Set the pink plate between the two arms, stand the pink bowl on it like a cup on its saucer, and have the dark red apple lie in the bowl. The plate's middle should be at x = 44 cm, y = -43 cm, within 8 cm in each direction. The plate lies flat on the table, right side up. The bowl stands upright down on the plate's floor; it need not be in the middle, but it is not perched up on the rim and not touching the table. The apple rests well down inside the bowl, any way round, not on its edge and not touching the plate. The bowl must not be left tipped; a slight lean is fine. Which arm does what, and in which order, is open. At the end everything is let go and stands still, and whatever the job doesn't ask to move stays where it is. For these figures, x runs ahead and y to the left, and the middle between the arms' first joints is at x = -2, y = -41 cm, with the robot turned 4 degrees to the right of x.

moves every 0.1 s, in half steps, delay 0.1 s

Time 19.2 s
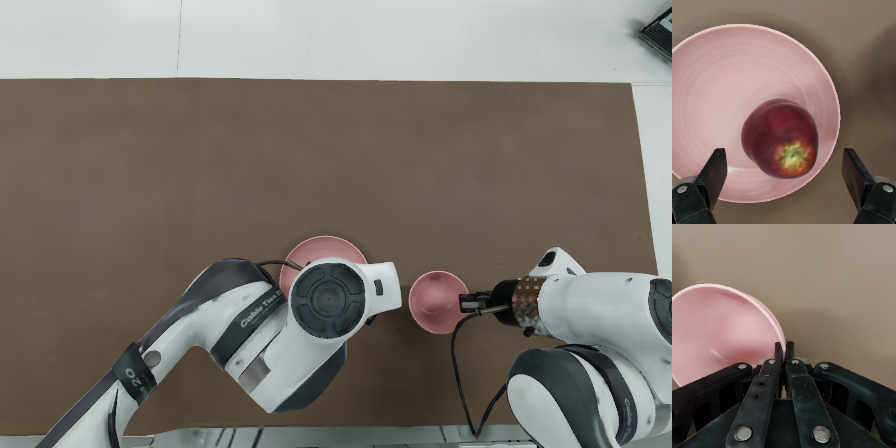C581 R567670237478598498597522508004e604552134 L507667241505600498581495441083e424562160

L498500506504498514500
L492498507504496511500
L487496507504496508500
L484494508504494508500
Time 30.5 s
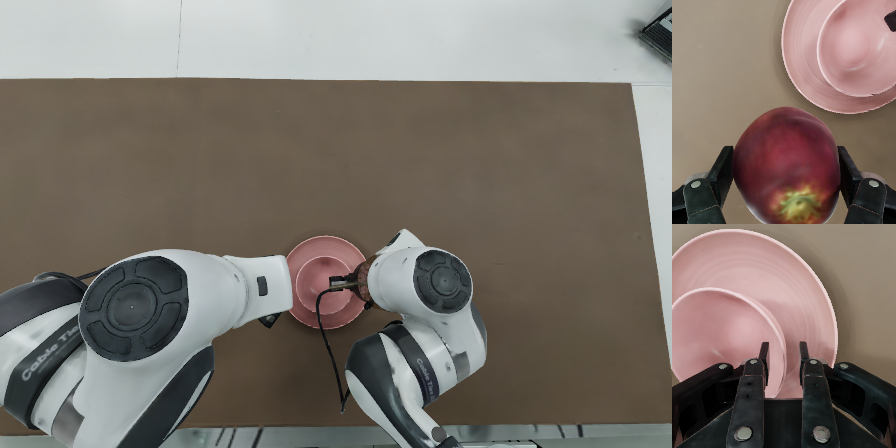C581 R511680246477597498597523508027e586560161 L468647242500600500582500442073e408554141

R502506504
R503504502
R503502502
R508480503
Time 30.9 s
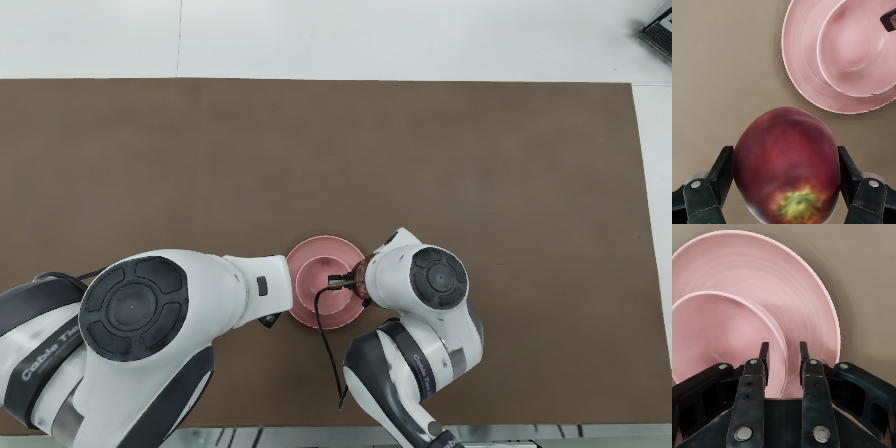C581 R511680246477597498597523508027e586560161 L468647242500600500582500442073e409554141

R513458503
R530434504500500497509 L514506501
R551416500499500494509 L529512502
R555422495499500494508 L532514505
R573428494499500492512 L549522509
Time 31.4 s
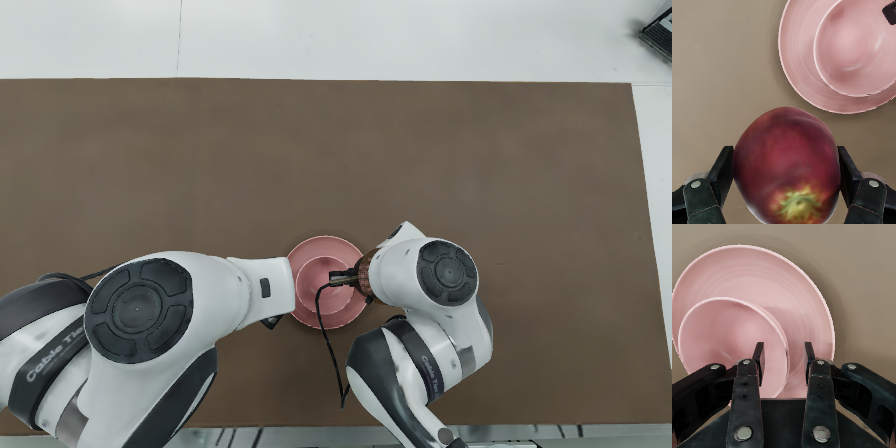C581 R513672248477597499597523508036e588559159 L469648241500600500581500442073e409554141

R587440493499500489511 L566528514
R600450493499500489523 L580532518
R607454493499500489512 L589536520
R610458490499500489522 L591538521
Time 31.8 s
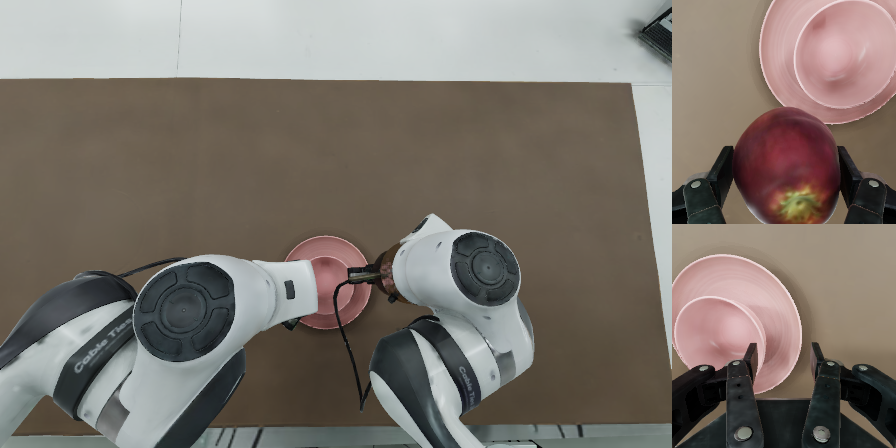C581 R524664250482598499598518507058e592556154 L478652241500600500581499442073e412555145

R608460486499498489512 L587536523
R585470483499496492511 L564528523
R577472480501494493512 L555522524
R570476479499494494511 L547518524
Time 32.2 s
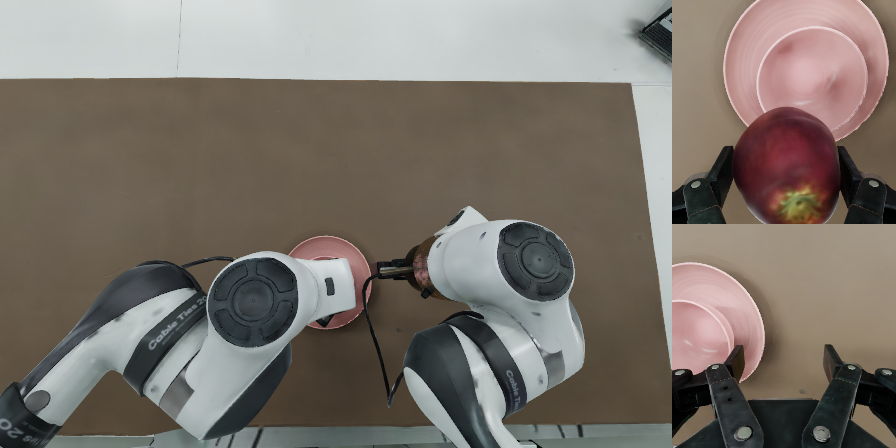C581 R534660251486599500599514505069e594555150 L488656241501600498581498442073e416557151

R567478479499494494510 L543516524505500504490
R562478480499494494500 L539516521506500505490
R549484480498494496500 L528512520506500505490
R543486478498494496508 L525512520506500505490
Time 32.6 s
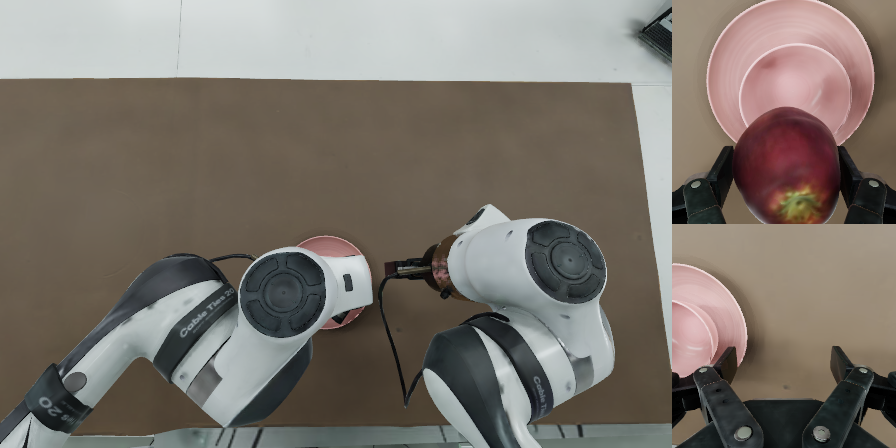C581 R541657252488599500599512505080e596554148 L493658242502600498581497442073e418558154

R542488480498494496508 L519510521506500505490
R542488480498494496508 L519510521506500505490
R543486481500494497500 L519510521506500505490
R543486481500494497500 L521510519506500505490
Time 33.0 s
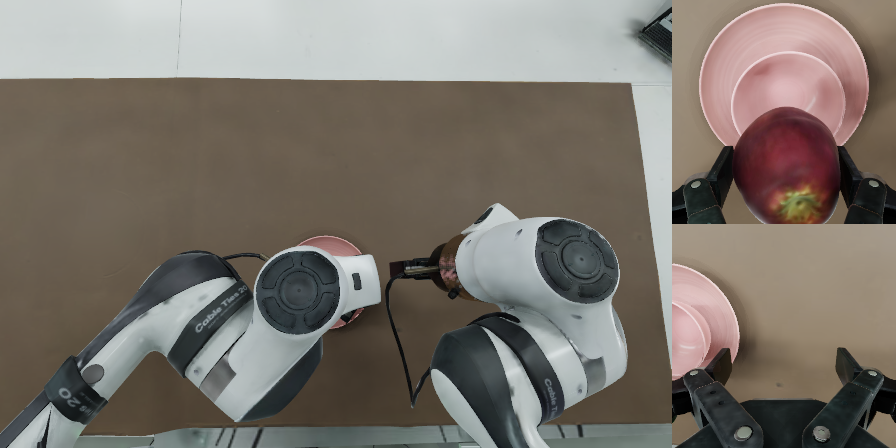C581 R544656252490600500599510505088e597554147 L496659242501600497581497442073e420559156

R542486480500494497500 L521510519506500505490
R539488477497494498500 L518508516506500505490
R533490478498494499500 L512508517506500505490
R527492478498494499500 L509506517508500503490
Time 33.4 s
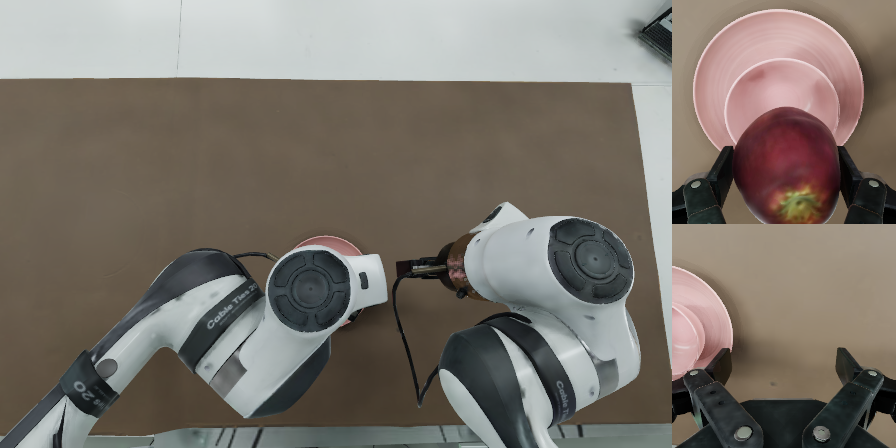C581 R546655252491600500599509505088e597554146 L498660242501600497581497442073e421560157

R525494479498494499500 L506504518508500503490
R525494479498494499500 L505504517508500503490
R525494479498494499500 L505504517506500505490
R523494477498494499500 L503504515506500505490
R523494477498494499500 L503504515506500505490
R521494481 L503504515506500505490
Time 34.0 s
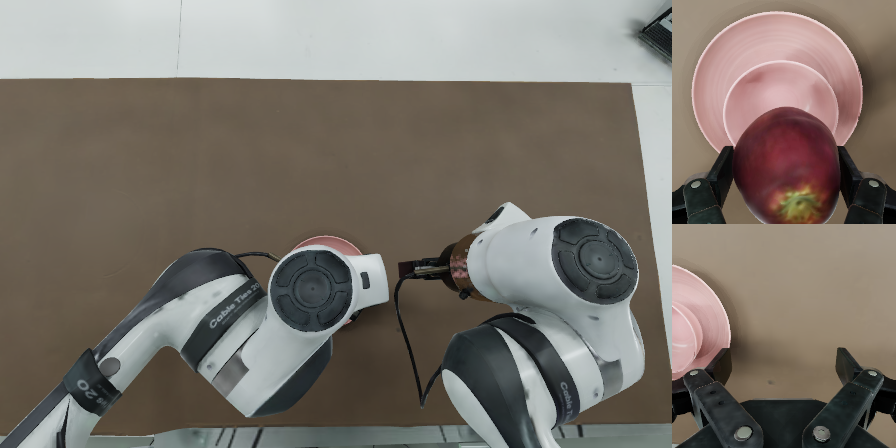C581 R547655252491600500599509506088e598554146 L498660243502600498581497442073e421560157

R518496484 L503504515506500505490
R517496485 L503504515506500505490
R514496488 L506504512
R510498490 L507504511
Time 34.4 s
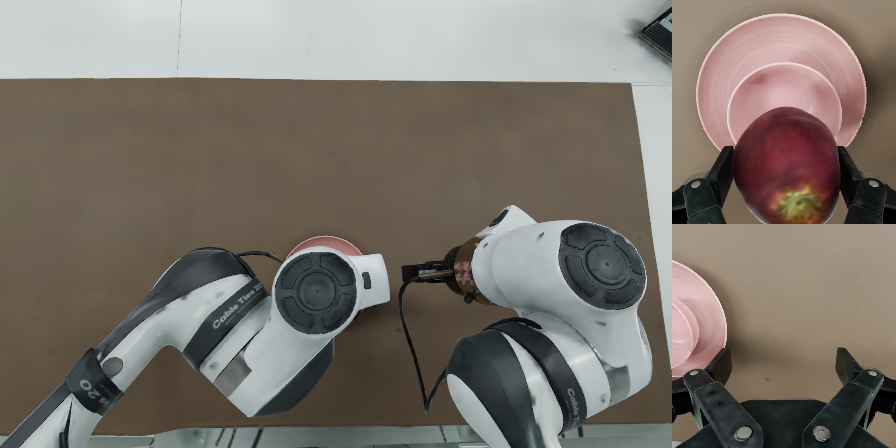C581 R548655250492600500599508507088e598554145 L498660243500600499581500442073e421560158

R509498492 L504502508
R509498492 L501500506
R508498493 L496500505
R508498493 L496498502
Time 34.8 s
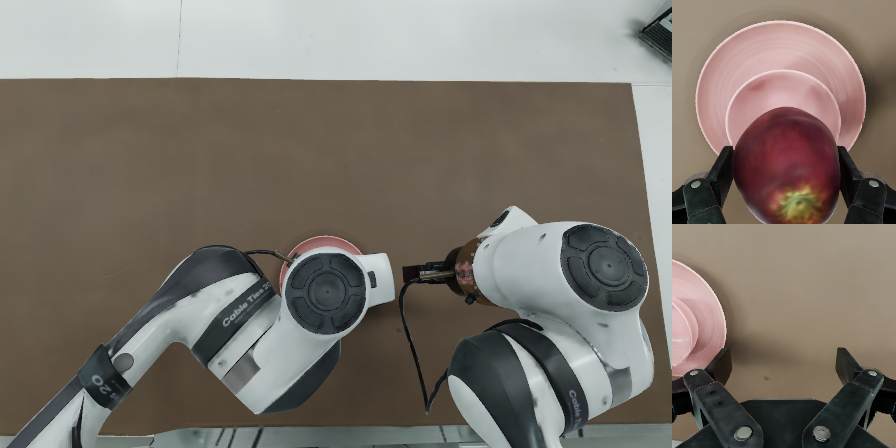C581 R548655250492600500599508507088e598553144 L499661244499600500581501442073e422561159

R508498493 L496498502
R508498493 L494498501
R508498493 L494500501
R508498493 L494500501
R505498494 L494500501
R502498497 L494500501
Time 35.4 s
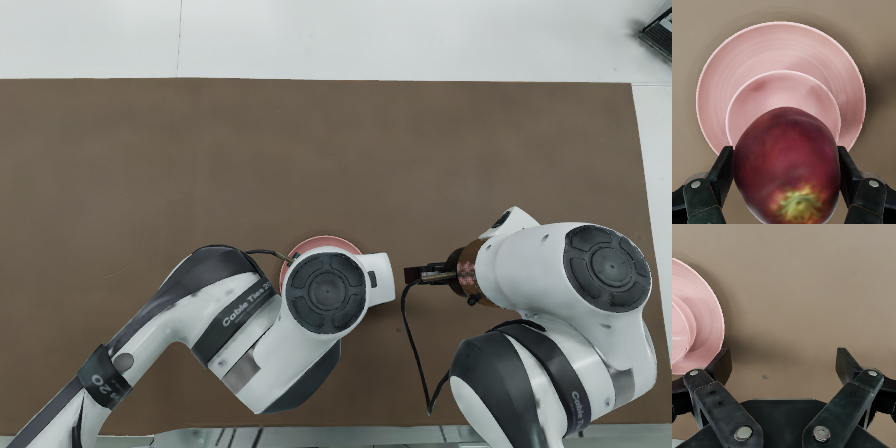C581 R549655250492600499599508507088e598553144 L499661244499600500581501442073e422561159

L494500501
L494500501
hold
hold
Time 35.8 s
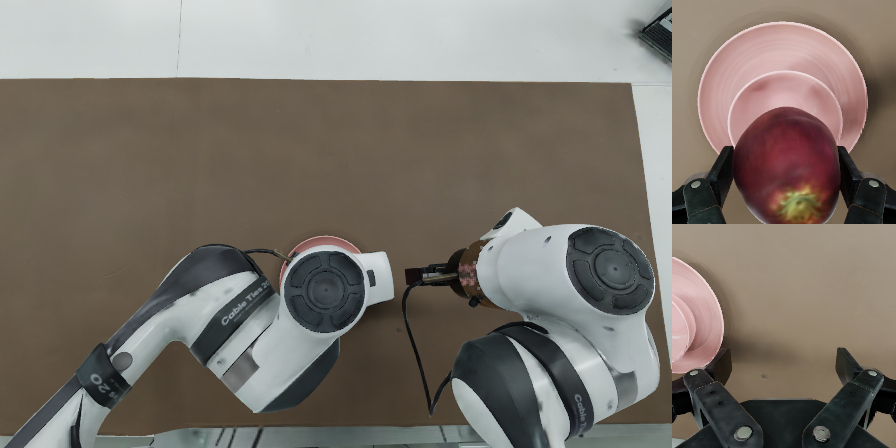C581 R549654249492600500599508508088e599553143 L499661245499600500581501442073e422561159

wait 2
L498516496
L496534492
L496556492
L495574491
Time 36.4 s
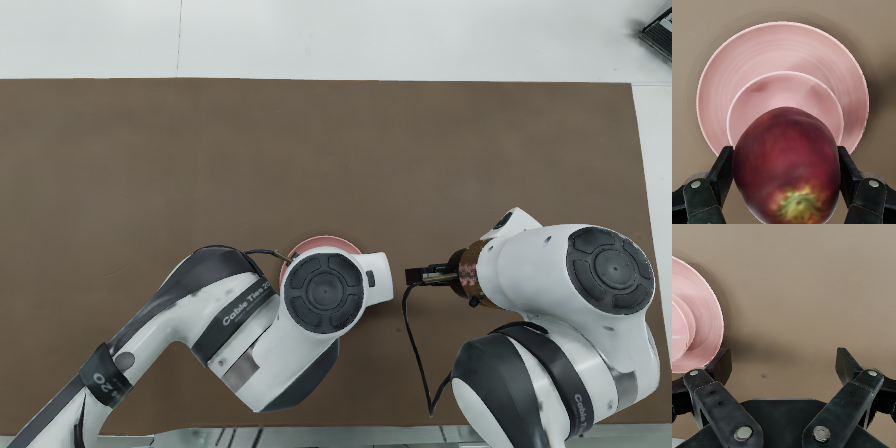C581 R549654249492600499599508508088e599553143 L499662245500600501581501442073e422561159

L495576493
L495572496
L497558498
L498544499
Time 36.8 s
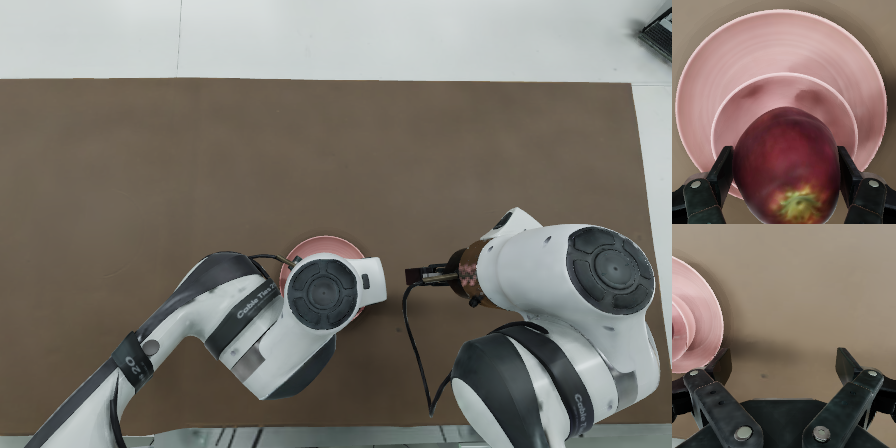C581 R549654249492600499599508508088e599553143 L498674244500600500581501441073e424562161

L498526499
L498512499
L498504499
hold
